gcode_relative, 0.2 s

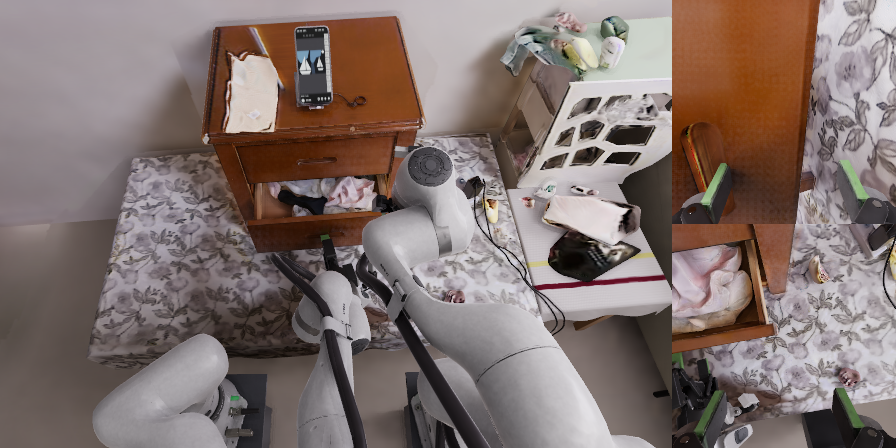R 382 -187 361, 32 -4 -95, -8 -100 1, 91. L 404 5 128, 91 21 -36, -35 -8 -93, 91. Camera -104 -31 1187, 48 1 -87, -1 -100 -1

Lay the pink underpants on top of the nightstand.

T1 G91 G1 X2.6 Y25.2 Z-8.0 A0.5 B1.7 C-0.8 S90.6
T2 G91 G1 X-26.6 Y-2.1 Z0.5 A0.0 B-0.2 C-0.1 S90.8
